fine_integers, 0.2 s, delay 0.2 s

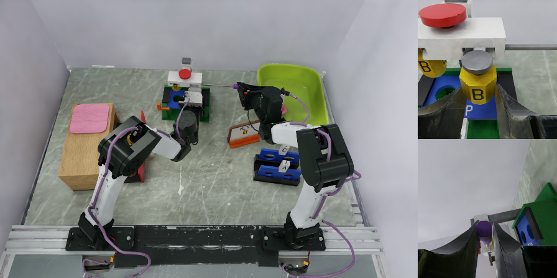R 500 -149 180, 96 20 -21, -22 1 -98, 16. L 483 22 136, 99 -5 9, -5 -100 0, 35. Camera -178 0 946, 51 -3 -86, -1 -100 4
50049,-14880,17962,-14281,12319,-9257,1587,48338,2239,13610,20980,-604,22852,3505

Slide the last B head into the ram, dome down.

50046,-14864,17950,-14298,12321,-9266,912,49047,2160,13394,21055,-623,22828,0
